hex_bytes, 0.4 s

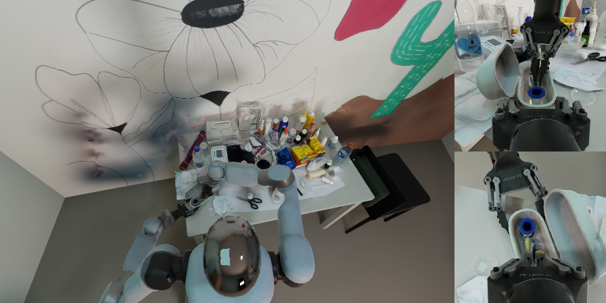R -127 1381 533, -31 94 -13, -40 -1 92, 7. L -161 1386 508, 69 37 62, 67 0 -74, 60. Camera 1410, 1 85 53, 100 -1 0

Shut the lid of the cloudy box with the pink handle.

7F58057FB7F6809803CA28008008008008008008E9
